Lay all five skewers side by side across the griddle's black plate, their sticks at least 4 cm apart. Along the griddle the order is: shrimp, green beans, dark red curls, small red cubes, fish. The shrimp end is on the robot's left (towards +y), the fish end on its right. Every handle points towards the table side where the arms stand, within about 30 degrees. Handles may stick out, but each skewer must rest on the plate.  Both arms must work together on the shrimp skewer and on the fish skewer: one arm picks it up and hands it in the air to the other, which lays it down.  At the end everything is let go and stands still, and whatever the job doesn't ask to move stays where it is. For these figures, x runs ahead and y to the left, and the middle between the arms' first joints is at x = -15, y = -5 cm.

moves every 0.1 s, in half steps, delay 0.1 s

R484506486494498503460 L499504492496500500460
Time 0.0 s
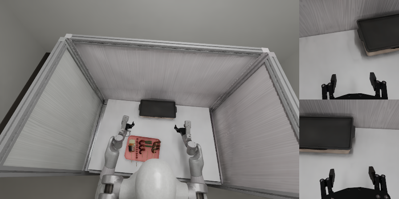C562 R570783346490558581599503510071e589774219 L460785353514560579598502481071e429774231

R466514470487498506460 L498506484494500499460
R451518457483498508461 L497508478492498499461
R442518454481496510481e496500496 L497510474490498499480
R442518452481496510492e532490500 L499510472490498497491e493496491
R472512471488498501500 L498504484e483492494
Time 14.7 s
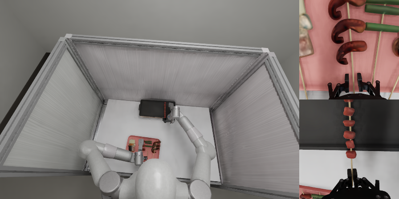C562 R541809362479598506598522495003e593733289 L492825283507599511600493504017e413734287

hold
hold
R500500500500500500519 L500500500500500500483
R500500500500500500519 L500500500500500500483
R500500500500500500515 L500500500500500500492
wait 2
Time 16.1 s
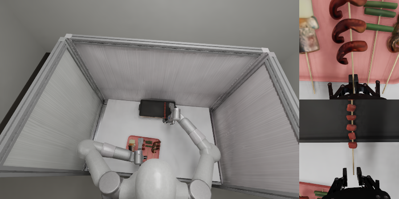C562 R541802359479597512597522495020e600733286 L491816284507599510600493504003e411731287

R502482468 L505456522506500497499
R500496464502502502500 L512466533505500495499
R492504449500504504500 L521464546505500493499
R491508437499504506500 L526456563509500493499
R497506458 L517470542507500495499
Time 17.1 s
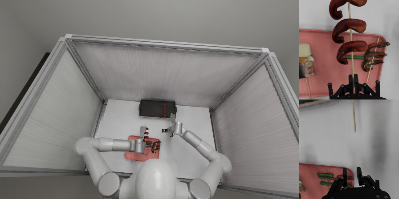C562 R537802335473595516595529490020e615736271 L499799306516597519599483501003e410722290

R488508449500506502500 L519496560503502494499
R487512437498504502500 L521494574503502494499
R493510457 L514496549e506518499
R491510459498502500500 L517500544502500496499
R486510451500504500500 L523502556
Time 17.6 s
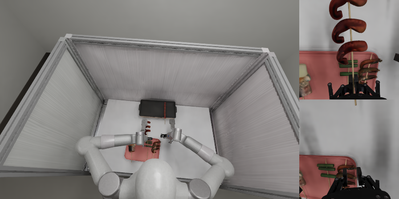C562 R534804324471594517594531485020e618738266 L503799321520596521598479499003e413723292

R481514438498504500500 L528498571502502498499
R489510457 L522496548
R485510457500502498500 L523498544502500500499
R482510452499502494500 L533500555502502504499e545522521
R472512437498500496500 L540498566503502506499e559524523
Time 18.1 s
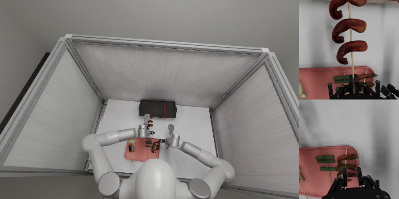C562 R530807312474595518594529482020e618741264 L509799335520596522598480497003e421725296

R479506460 L529500539
R479508458498502496500 L527500539500500504499
R476508452497504494500 L534500552501502508499
R463510438497500494500 L545498561503502510499
R477506458e486500518 L529498539501500506499e552514512
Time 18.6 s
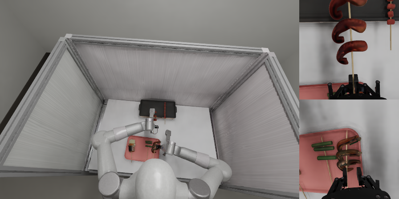C562 R524809301479596518595525479020e615745264 L518799348515596523599486496003e435728301

R475506457498500498500e486496522 L527500539499500506499e553518508
R477504458502502496500 L534506550497500506499
R470506449499500494500 L543504553497502506499
R475506461 L529500541
R481502474500500498500 L520504534494500503499e554508500
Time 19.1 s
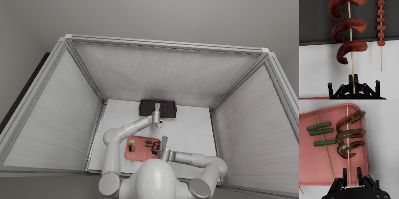C562 R518812290482597516595522477020e610746269 L525800359510597521600491496003e452729304

R487502475e482480536 L514508531492500503499e558512497
R487500475500500496500e480478537 L519510524490500499499
R490498485 L514506520492500499499
R488498487 L510502519
R492500487 L510500515496498500499e538504494
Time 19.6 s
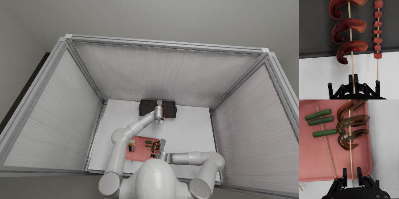C562 R515813285484597516595520476020e606743276 L528802365508599514600492496003e464729304

R495500489e487480526 L508502513e541506491
R495500489500500498500e483476530 L513504509494500499499
R493498495 L509504511
R493498493 L510498513496500500499
R497500494 L505498507
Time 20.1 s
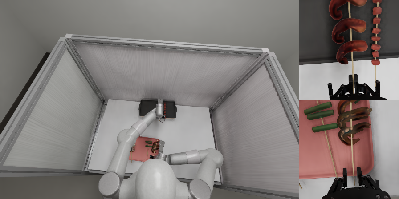C562 R514813283485597516595519476020e603741279 L529804368508599510600493496003e472728302

Re493490511 L502496504e508504497
Re495490511 Le498510498
R500496502 L505500495
hold
hold
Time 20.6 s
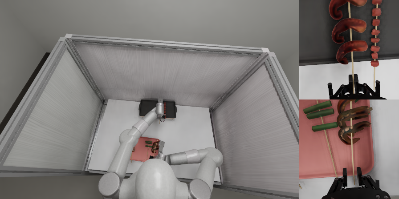C562 R514813282485598516595519476020e603740280 L530803368507599510600493496003e474727302

hold
hold
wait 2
R501516512499498494496 L500512502
R503530522499498490500 L500520502
R503532524499498492500 L494522503
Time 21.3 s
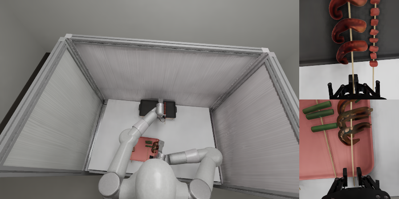C562 R514816284488598516596516476017e602740281 L530805368508599510600492496003e474727302

R502520514 L496512502e500508498
R501518506e493492509 L496510502e500510498
R500520502e493494509 L500510502e500510498
R503520506 L504512498
R500518504 L500510500
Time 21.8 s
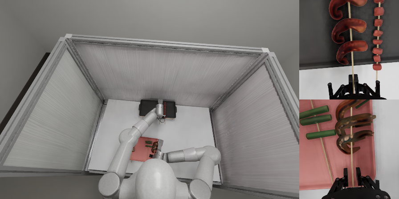C562 R514820286489598515596514477017e600740282 L530808368509599511600492496003e474727302

R500516502500500498500 L496508504
R498516502 L496508504
R498518502 L496510502e500508498
R500514500 L498508502e500512496
R500508498 L502506498
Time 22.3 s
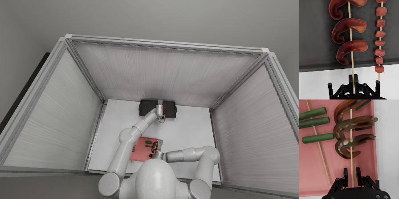C562 R514824287490598515596513477017e599741282 L530810368508599512600492496003e474726302

hold
hold
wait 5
R500500500500498500484 L500500500500500500527
R500500500500500500484 L500500500500500500527
R500500502500500500492 L500500500500500500521
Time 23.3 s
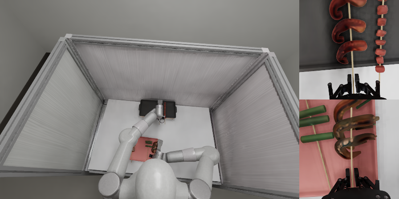C562 R514824287490598515596513477003e599741282 L529810368508599511600492496023e474727302

L500500500500500500505
hold
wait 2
R504478502 L499478492506500499500
R506458501 L496456486512500499500
R504430518 L469444475521500491500
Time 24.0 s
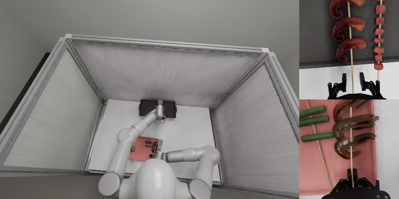C562 R515821286490598515597513478003e600739283 L529806367508599515600492497028e464728302

R502414532502500502499 L446440466530498482500e327544486
R496424553507498505499 L423462465528496481500e329554466
R493446561509496505499 L429482462522496477500
R495460559507496505499 L438492469518498482500
R499468563507498509499 L436496473518498484500
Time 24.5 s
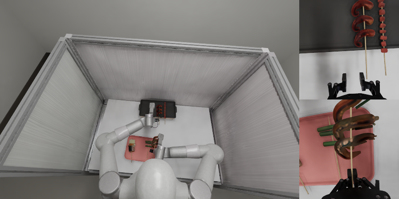C562 R514805297486598517597517481003e603732284 L514797360522590537597478496028e431735296

R504472570507498511499 L434496473518496482500
R508476568507498511499 L434498473516496482500
R514478569510498515499e537506470 L436498471518496484500
R520484570508498517499e543514459 L434496469520496484500
R523492562506500517499 L436498469518496486500
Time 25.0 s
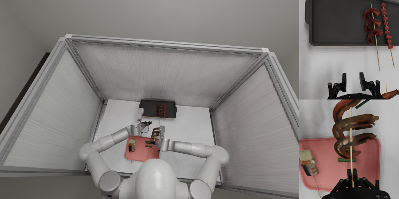C562 R514799312474594523595529486003e609730281 L500795355533579552593465494028e410736282

R518492564506500513499 L443498462521496489500e438496421
R512492571507498511499 L450496455523496493500e445494422
R508490568507498511499e506524483 L458500453519498494500
R498490567507500505499e487534495 L472496451522498499500
R485498562502500502499 L479496444525496505500
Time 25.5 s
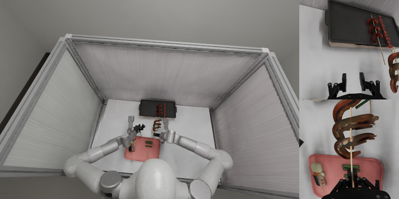C562 R517797331463589528591541490003e612732277 L486792346535562570591461489028e395734265

R474494557504496502499 L491500443521496506500
R469488560506498497499 L512502444517496506500
R465488561505498493499e441522533 L532498446517498506500
R460488555503496494499e437526530 L542498449515500504500
R471496528 L526502467508500503500
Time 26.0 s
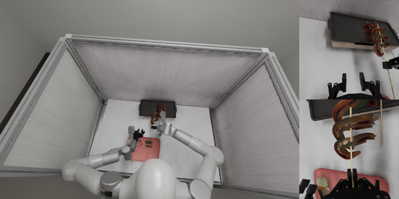C562 R510795346466589530592538494003e602735283 L488791334529549582594469485028e395738260

R480498520502500498499 L532502482
R485498524502500496499 L536500494
R482496522502498496499 L538500496
R486496518e473510509 L528500497
R490496515502498496499e476514505 L524500497e516524500
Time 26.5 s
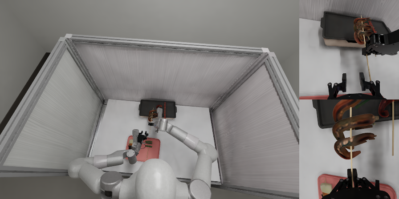C562 R506794351467589531593536495003e595736287 L495791332529548583594470485028e400744263

R489498509 L520500498e514522498
R489500507 L516500498
R493500511 L516500498
R491496513 L516498498
R491496511502500498499 L516500498
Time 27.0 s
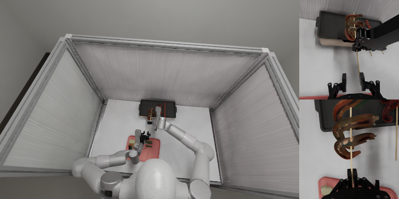C562 R504794353469590530594534495003e591738288 L499791332529548583594470485028e403748263

R495496507 L510500499
L504500500
hold
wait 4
L507508511
L513514523
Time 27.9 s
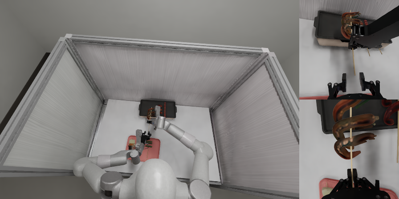C562 R503794354469590531594534496003e590737289 L501791332529548582594470485028e404749264

L515512526
L508504519
L506502515
L506504515
L508506515
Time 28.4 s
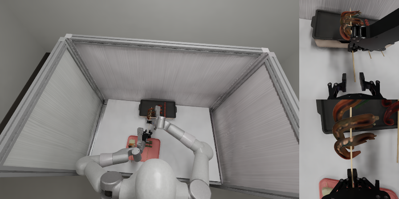C562 R503794354469590531594534496003e590737289 L503794337529549582594470485028e407751266

L506506513
L506504513
L506504513e510512497
L505502511e509512495
L503502506
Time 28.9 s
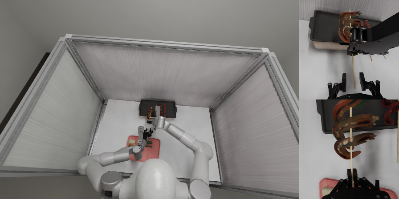C562 R503794354469590531594534496003e590737289 L504796340529548582594470485028e409752267

hold
hold
hold
L502500500500500500473
L502500500500500500473
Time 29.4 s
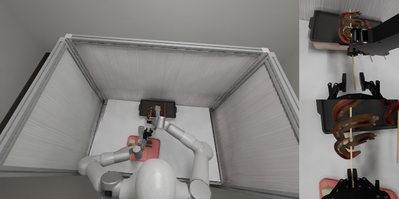C562 R503794354469590531594534496003e590737289 L504796340529548582594470485018e409752267

L500500500500500500483
hold
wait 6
R500500500500500500519
R500500500500500500519
R500500500500500500515
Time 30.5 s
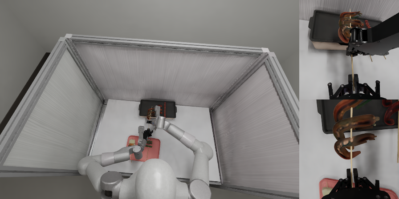C562 R503794354469590531594534496011e590737289 L504796340529548582594470485004e409753267

hold
hold
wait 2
R507478491
R514458484
R520458465498500504500 L490500503500500496498
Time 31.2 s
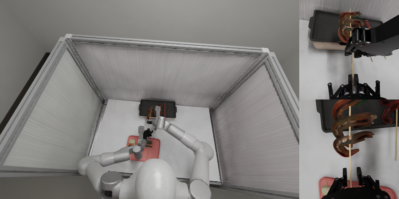C562 R505790352470590531594533496020e593737288 L504796340529549582594470485004e408752266

R524474445 L479500509497500492498
R527486436496498504500 L469500510497498492498
R522504433495498507500 L461498513497498488498
R520520433493500507500 L455502513496500484498
R518530429493498505500 L444502519496498484498
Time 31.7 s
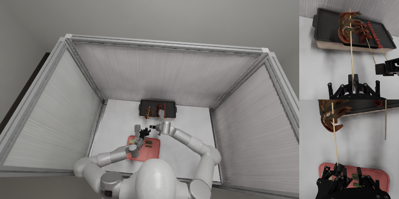C562 R510788338466590528593537495020e603737282 L497796343534548581590460486004e403748263

R511520452495498505500 L459502513497498490498
R510522450495500505500 L459500513497498490498
R509526439495500505500 L457502513496500484498
R512532428495498505500 L442502521496498484498
R508522451494498503500 L459502513497498490498
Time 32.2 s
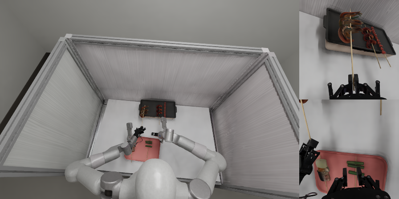C562 R513793324462589524591540495020e610741274 L487796346540546579584447488004e396740258

R502524449494498499500 L462502517497498490498
R495526438494498499500 L460502519494498487498
R493532424494498497500 L446502524494498487498e483482478
R496522450 L466502516497498490498e490490481
R486522449496498496500 L492506519496496498498
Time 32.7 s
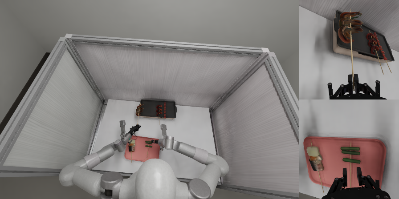C562 R513799311463591520592538494020e611744270 L478797350544545578578438491004e393737255

R481526442495500493500 L521504526494498503498
R469530427493496491500 L532498534495500505498
R474518451495496495500 L521496524
R474516451495498495500 L528496519499498506498
R473522443495498491500e465506526 L540504517497498510498
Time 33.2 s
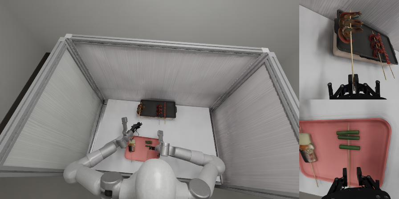C562 R510805299471594517595531492020e607747271 L482798356540551576581442496004e397741259

R464524434493496491500e458504533 L554500516497502510498
R473514457497496492500 L538500512497500508498
R478512466497498494500 L522504514
R482512470497498494500 L512510515500500504498
R485510474 L508512513
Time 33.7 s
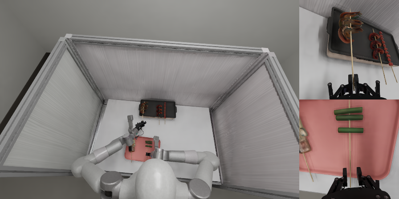C562 R504810287477597512597524492020e599748277 L490799359537555575585447497004e402746265

R486508480500498496500 L509508511
R490508481e477482529 L505508507498500502498
R490504485500498496500 L505506505
R491502489 L505506505
R490504487 L505508505500500502498
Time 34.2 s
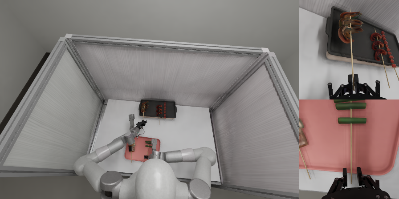C562 R502812283480597512598520493020e595745282 L492801361536556575586448497004e405747267

R492506487500500498500e482486518 L505506505
R492506485e480480522 L505504505500502502498
R492500497 L502504504
R496500500 Le504508496
hold
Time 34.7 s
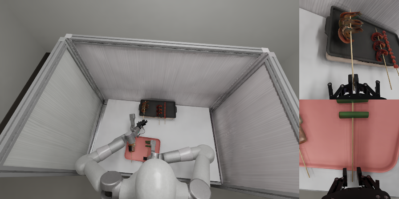C562 R501813281482598512598519493020e592743285 L493802363536556575586450496004e406748268

hold
hold
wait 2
R496518500498502496496 L500510500
R496532500497504492500 L500518500
R496534498499504490500 L500522498
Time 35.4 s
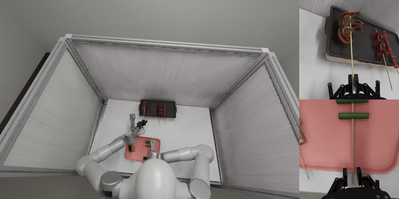C562 R501816281484598511598517491018e591743285 L493804363536556575586449496004e407749268

R498520498499502494500 L502514498
R498516498e489494509 L502512498
R500518500e495492509 L502512498
R500518504 L500514498
R500516502 L502510498
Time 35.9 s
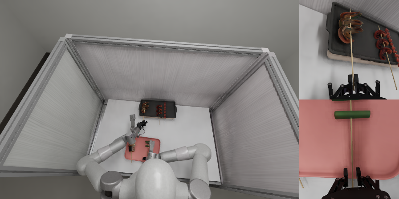C562 R500821281487599511598514490017e587744286 L493807363536556575586449497004e407750267

R500514500 L502510498
R500514500 L502510498
R498516500 L500510500
R498510498 L502506500
R500504498 L502504498
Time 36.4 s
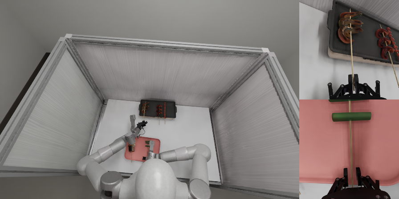C562 R500824282487599511598514490017e587745285 L493809363536556575586449497004e408751267

hold
hold
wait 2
R500500498500502500484 L500500500500498500518
R500500498500502500483 L500500500500498500518
R500500500500500500492 L502500500498500500515
